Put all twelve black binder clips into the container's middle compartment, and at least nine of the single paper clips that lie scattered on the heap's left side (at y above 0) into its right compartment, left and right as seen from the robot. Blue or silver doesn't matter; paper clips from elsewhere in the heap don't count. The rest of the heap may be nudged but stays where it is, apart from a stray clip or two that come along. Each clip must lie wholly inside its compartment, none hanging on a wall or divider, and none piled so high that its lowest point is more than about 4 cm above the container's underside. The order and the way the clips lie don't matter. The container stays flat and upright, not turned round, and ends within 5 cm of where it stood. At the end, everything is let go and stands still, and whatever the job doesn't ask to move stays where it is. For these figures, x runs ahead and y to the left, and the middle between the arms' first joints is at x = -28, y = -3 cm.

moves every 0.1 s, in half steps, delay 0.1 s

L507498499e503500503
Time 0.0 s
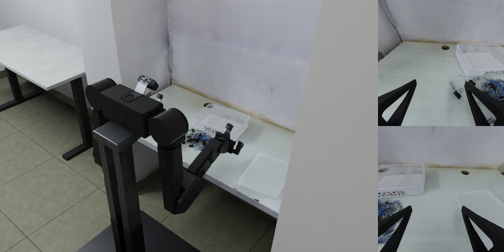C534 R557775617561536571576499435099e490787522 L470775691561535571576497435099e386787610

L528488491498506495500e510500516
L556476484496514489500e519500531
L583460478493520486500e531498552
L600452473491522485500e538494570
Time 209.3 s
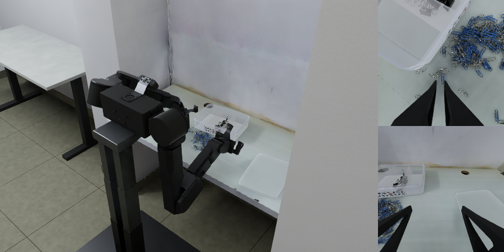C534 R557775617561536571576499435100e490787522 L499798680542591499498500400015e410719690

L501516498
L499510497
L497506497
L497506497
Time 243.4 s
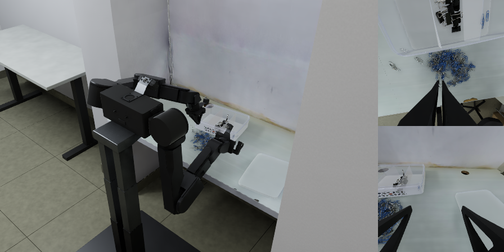C534 R557775617561536571576499435100e490787522 L514779664521598500569486429007e436719683

L573488509501498489500
L575490510501498487500
L576492511501496487500
L576492513501496487500
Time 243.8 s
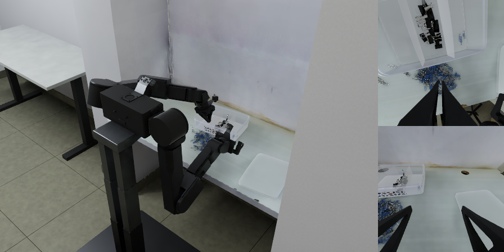C534 R557775617561536571576499435100e490787522 L529777664530595500566479428007e444719679

L576494511501496487500
L575494515501496487500
L573496514501496487500
L573502514501496487500
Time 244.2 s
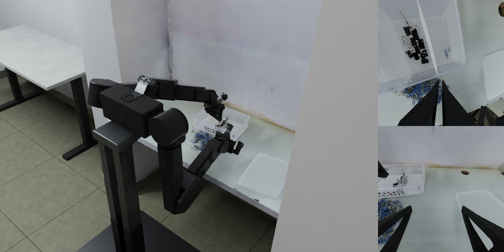C534 R557775617561536571576499435100e490787522 L545775664540592501563473427007e453720673

L574506512501496489500
L562510513502494492500
L547534513500494496500
L535554516499494497500
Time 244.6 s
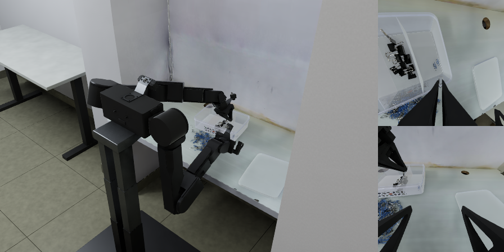C534 R557775617561536571576499435100e490787522 L559775663549587501559468426007e461721667

L521560516499494502500
L511554514499494502500
L510540516502494501500
L504538511
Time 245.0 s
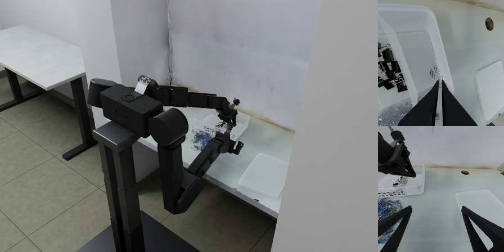C534 R557775617561536571576499435100e490787522 L564785664550586501559467426007e466724661

L503532508
L503526508
L503520508
L501520507
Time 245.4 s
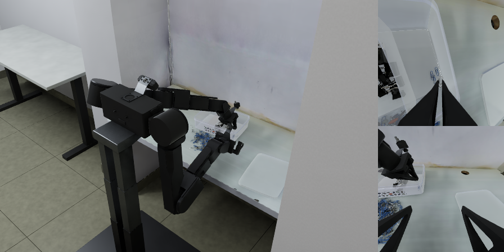C534 R557775617561536571576499435100e490787522 L565789665550587501559467427007e468725658

L502518505
L502520505
L502518505
L499512506
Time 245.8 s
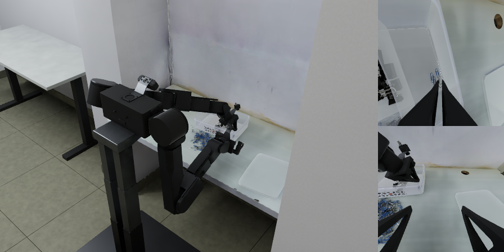C534 R557775617561536571576499435100e490787522 L566793665550587501560467427007e469726656

L497506505
L499504506
L500502504
L500502504
L500502504
L500502504
L500502504
L500502504
L500502504
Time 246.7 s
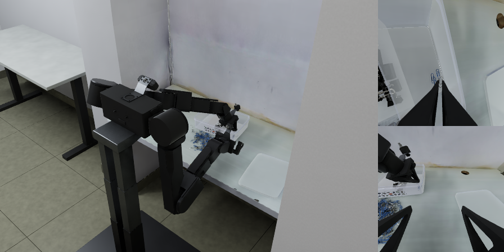C534 R557775617561536571576499435100e490787522 L566794665550587502560467427006e470726655

hold
hold
hold
hold
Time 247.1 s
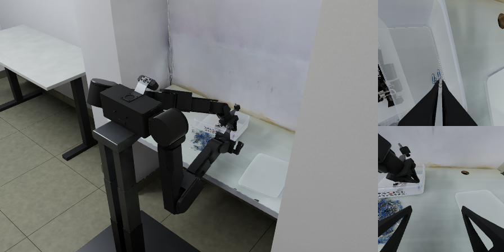C534 R557775617561536571576499435100e490787522 L565794666549587502561467428006e470726654

L500500500500500500508
L500500500500500500508
L500498500500500500505
hold
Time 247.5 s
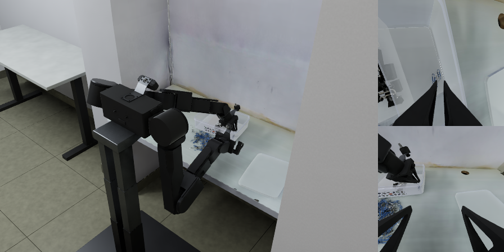C534 R557775617561536571576499435100e490787522 L565794666549587502561467428013e470726655

hold
hold
L480470500
L462442502
L449416505502508496500
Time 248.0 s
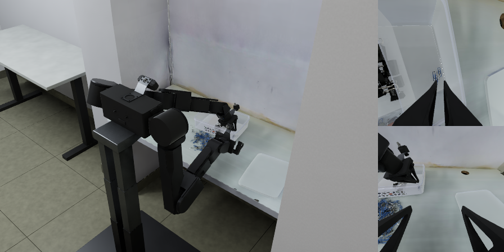C534 R557775617561536571576499435100e490787522 L563792665548588503563468429013e467726657

L440412506502508496500
L450422499508520497500
L454446494513530500500
L450478503517534506500
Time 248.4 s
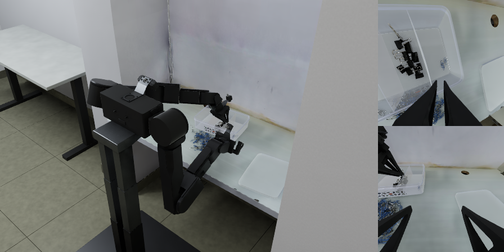C534 R557775617561536571576499435100e490787522 L552779667547588502558471424013e455723671

L444494512518536508500
L443496522520534509500
L444496521518534508500
L446496517516534508500
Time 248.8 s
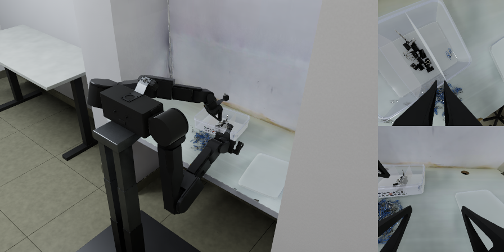C534 R557775617561536571576499435100e490787522 L542778669542591501537484409013e447718678

L442496515516534509500
L443496518516534509500
L444496521516536509500
L442498520516534509500
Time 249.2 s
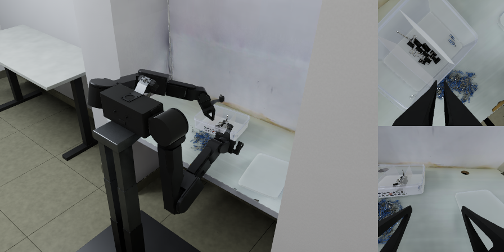C534 R557775617561536571576499435100e490787522 L532778671537593501512496401013e440713683

L442498520516534509500
L442498517513536510500
L443496518511534509500
L444496521511532509500
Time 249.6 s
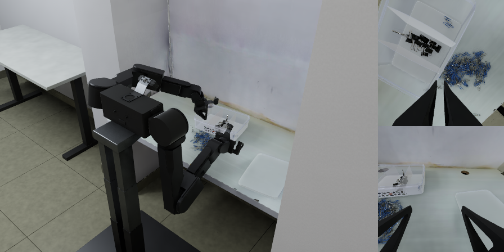C534 R557775617561536571576499435100e490787522 L522778674531595501485505401013e434707686

L442498522511534509500
L442498520511534509500
L442498520511534509500
L443496518509534509500
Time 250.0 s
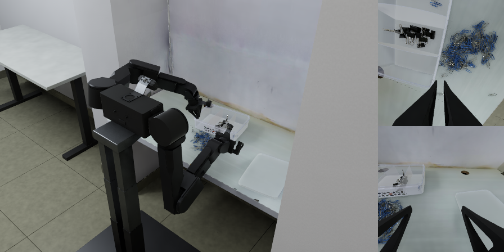C534 R557775617561536571576499435100e490787522 L511779677524597501459511410013e428702688

L445496519507534508500
L444496521507534508500
L442498520508534510500
L442498520507534510500
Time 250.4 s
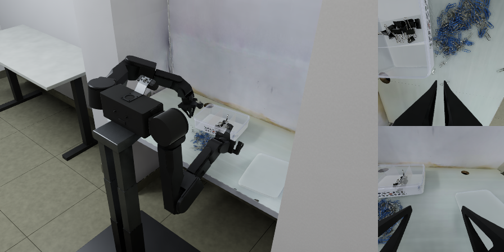C534 R557775617561536571576499435100e490787522 L501779680519598501435513425013e424698690

L446496517506534507500
L444496521506534507500
L442496515505534509500
L456504515505534509500
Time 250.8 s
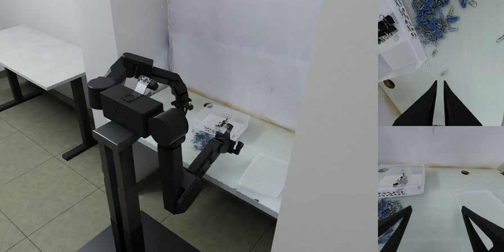C534 R557775617561536571576499435100e490787522 L490779683513599501416511447013e420695691

L466512513502536510500
L484526515500534509500
L504538520501532507500
L517544510498532508500
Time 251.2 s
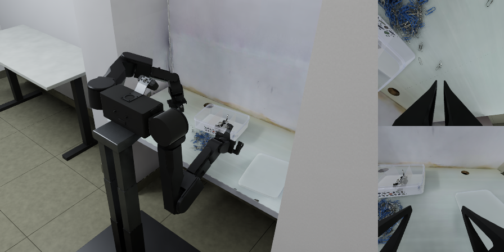C534 R557775617561536571576499435100e490787522 L484783688506600503404507474013e421694690

L515548505498534510500
L511546505497522505500
L502542505497512505500
L492540507499510506500e528506491
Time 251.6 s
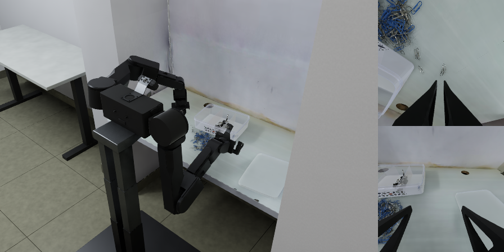C534 R557775617561536571576499435100e490787522 L488791689503600501400503495013e429698688

L494532504
L497524505
L500518504
L498520499
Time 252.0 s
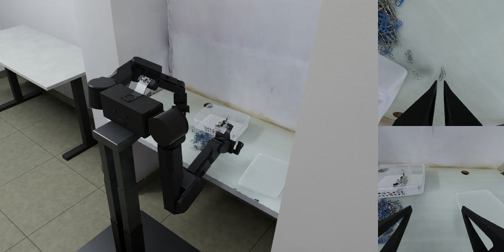C534 R557775617561536571576499435100e490787522 L487797690501600500400501499013e433700687

L498520499
L498520499
L497520501
L496514500
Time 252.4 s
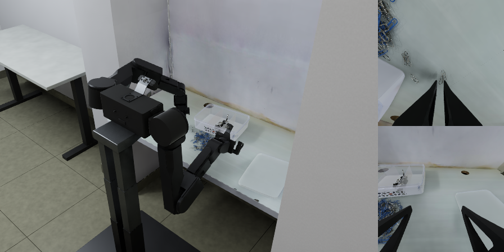C534 R557775617561536571576499435100e490787522 L488800690501600500400501499013e433702687

L496508500
L497504501
L497504501
L497504501
L497504501
hold
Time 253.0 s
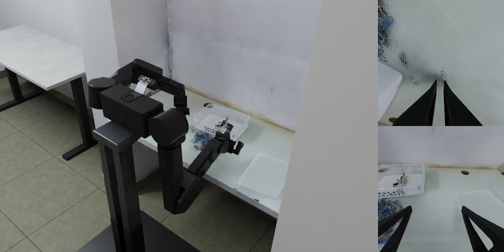C534 R557775617561536571576499435100e490787522 L487801690501600500400501498013e434702687

hold
hold
hold
L497504501500500500515
L494508504500500500515
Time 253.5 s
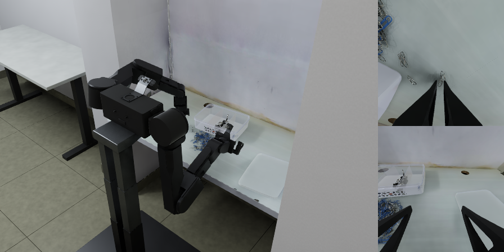C534 R557775617561536571576499435100e490787522 L487801690501600500400501498016e434703687

L494512504500500500509
L494512504
L494514504
L497512503
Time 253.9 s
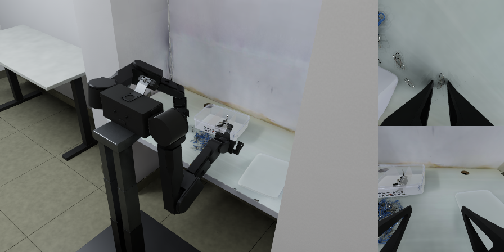C534 R557775617561536571576499435100e490787522 L487803690501600500400501499028e434704686

L497512503
L500500500
hold
L500498500
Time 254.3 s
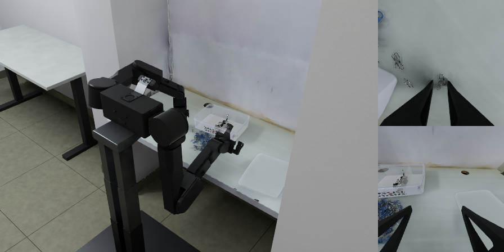C534 R557775617561536571576499435100e490787522 L487804691501600500400501499029e434704686

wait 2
L500498500500500500478
L500498500500500500478
L501498498498500499490
hold
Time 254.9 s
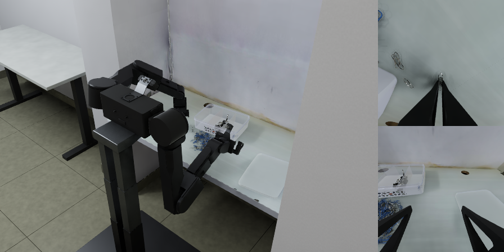C534 R557775617561536571576499435100e490787522 L487804691501600500400501499007e434704686

hold
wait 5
L500470500501496498500
L500442500502494496500
L504410502503484488500
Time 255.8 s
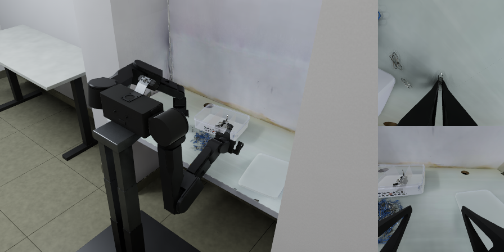C534 R557775617561536571576499435100e490787522 L486802690500600500400500497007e432703687

L509390504504474482500
L513394501503470479500
L515400496503468479500
L540430490503472479500e479468503
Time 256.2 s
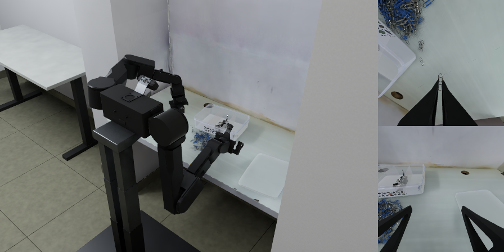C534 R557775617561536571576499435100e490787522 L487783690508600504404509475007e422696690

L559454486502474481500e510478498
L545478483502486490500
L552492478500488491500
L565494479500480487500
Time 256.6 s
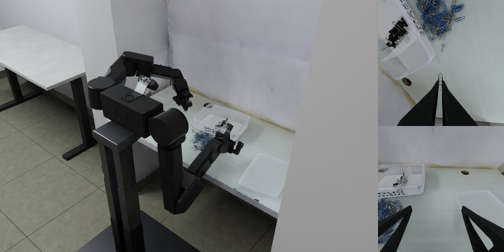C534 R557775617561536571576499435100e490787522 L496774689519598508412521458007e422693690

L572498478500480487500
L569502474494480489500
L573498481495478487500
L571496484498478486500
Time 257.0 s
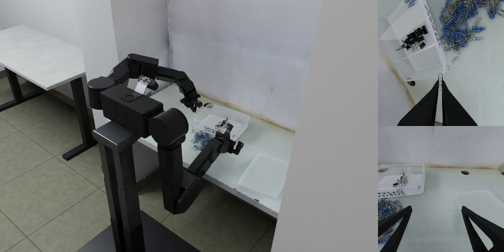C534 R557775617561536571576499435100e490787522 L509774686526596511422528445007e428696688

L571496480495478487500
L572498478493478486500
L569498479495480487500
L567498478495478487500
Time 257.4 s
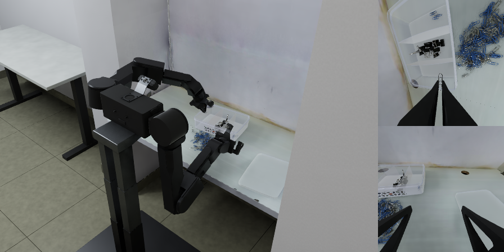C534 R557775617561536571576499435100e490787522 L523773683534593514435534432007e436700686

L574498479494476484500
L568500476491480485500
L568500476491480487500
L570498482491478485500
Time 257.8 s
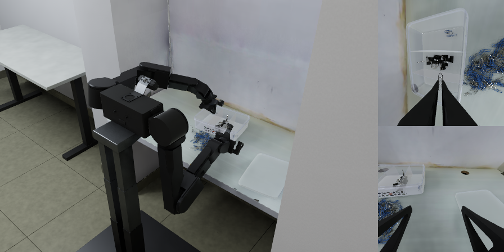C534 R557775617561536571576499435100e490787522 L537773679541589517450538422007e444704682

L570498482491478485500
L569504479491480487500
L571508480491480487500
L560508484491482487500
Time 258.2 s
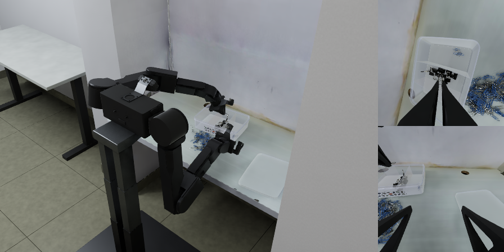C534 R557775617561536571576499435100e490787522 L549772677547586520464539415007e452708677

L546532486493488492500
L536556494495490496500
L529566498496492498500
L521558497
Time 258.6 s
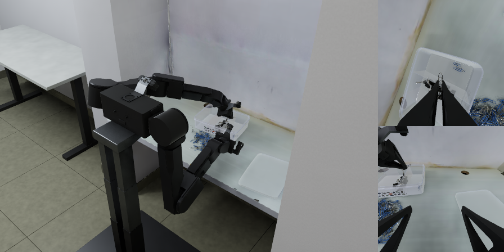C534 R557775617561536571576499435100e490787522 L561779673553583520476537410007e461713668

L514546504
L508536506
L505532503
L504528500
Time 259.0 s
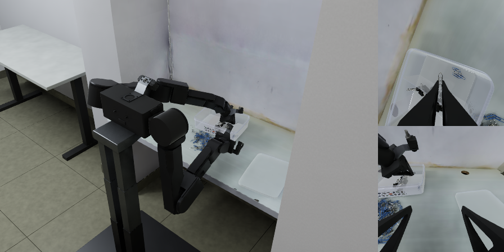C534 R557775617561536571576499435100e490787522 L564786673553583520477536410007e466717663

L505524498
L505520498
L503520497
L503520497
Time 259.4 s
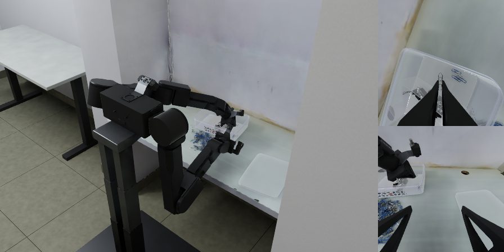C534 R557775617561536571576499435100e490787522 L565790673552583520477536410007e469719659

L503520497
L501514498
L501510498
L499506497
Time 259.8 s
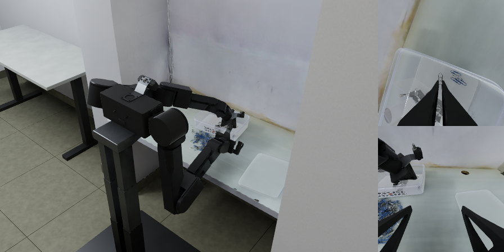C534 R557775617561536571576499435100e490787522 L566792673552583520477536410007e470719657

L499504497
L501504494
L501504494
L500504496
L500504496
L500504496
L501504494
L502502496
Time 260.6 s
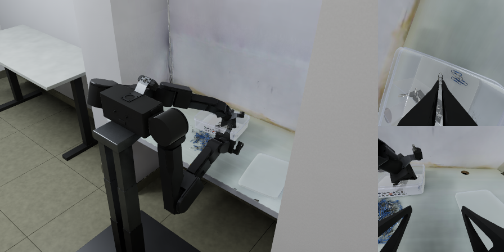C534 R557775617561536571576499435100e490787522 L566793673552583521478537410007e471720657

hold
hold
hold
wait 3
L500500500500500500508
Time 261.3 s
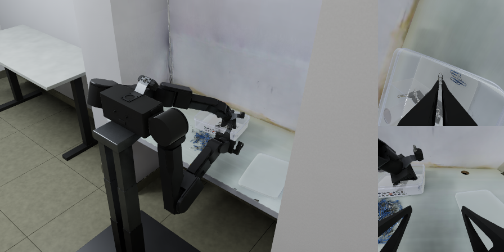C534 R557775617561536571576499435100e490787522 L566793672552583520477536410007e471720656

L500500500500500500508
L500500500500500500505
hold
hold
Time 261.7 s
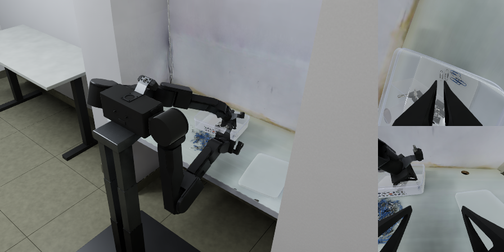C534 R557775617561536571576499435100e490787522 L566793672552583520477537410013e471720656

hold
L486468496
L475434493
L464408481498506499500
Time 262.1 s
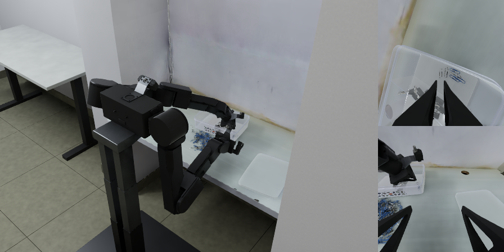C534 R557775617561536571576499435100e490787522 L563792672549584522477537410013e469719659

L464388481499508497500
L457416465502520501500
L443454456505526509500
L452480469503520508500
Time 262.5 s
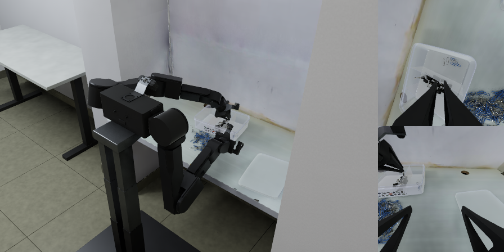C534 R557775617561536571576499435100e490787522 L554776670548585521471538412013e458713672

L446494473505522509500
L433500474507524514500
L438498478505522513500
L440490481506522511500
